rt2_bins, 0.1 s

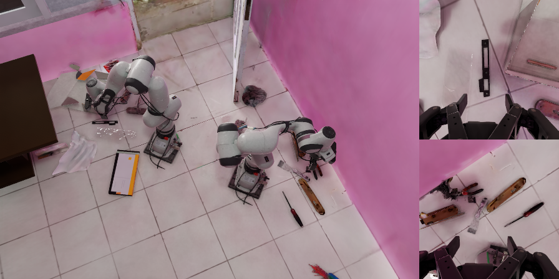R 63 -592 313, -1 0 -100, -98 -21 1, 89. L -35 724 108, 0 0 -100, 91 41 0, 74. Camera -909 -379 2214, 41 17 -90, 39 -92 1

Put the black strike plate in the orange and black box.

0 128 128 128 128 128 128 0 127 127 126 128 128 128 42
